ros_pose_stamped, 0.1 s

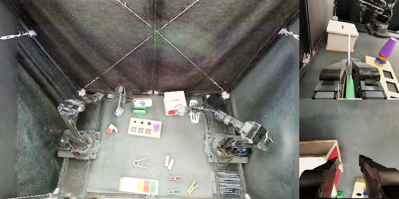R 202 -261 134, 12 13 -98, -99 -1 -12, 38. L 297 131 154, -4 -97 -25, -98 -1 21, 3. Camera -231 -4 1239, 44 2 -90, 3 -100 -1
right_pose: {position: {x: 0.2020, y: -0.2610, z: 0.1335}, orientation: {x: -0.710, y: 0.698, z: 0.001, w: 0.087}}
right_gripper: {position: 0.0376}
left_pose: {position: {x: 0.2968, y: 0.1306, z: 0.1541}, orientation: {x: 0.605, y: -0.507, z: 0.373, w: 0.487}}
left_gripper: {position: 0.0030}

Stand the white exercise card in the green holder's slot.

right_pose: {position: {x: 0.2019, y: -0.2610, z: 0.1335}, orientation: {x: -0.711, y: 0.698, z: 0.001, w: 0.087}}
right_gripper: {position: 0.0384}
left_pose: {position: {x: 0.2923, y: 0.1516, z: 0.1382}, orientation: {x: 0.574, y: -0.550, z: 0.405, w: 0.451}}
left_gripper: {position: 0.0000}
